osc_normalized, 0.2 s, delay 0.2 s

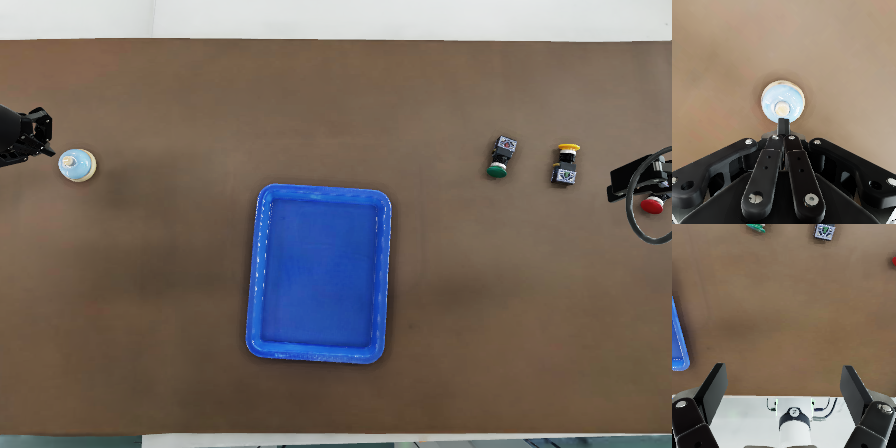R 539 -390 335, -11 2 -99, -2 -100 -2, 87. L 667 512 106, 0 1 -100, 68 -73 -1, 0. Camera 446 5 866, 11 -1 -99, -1 -100 1

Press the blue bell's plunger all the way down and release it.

[0.000, 0.000, 0.000, 0.000, 0.000, 0.000, -1.00, 0.004, 0.008, -0.108, 0.000, 0.000, 0.000, 1.00]
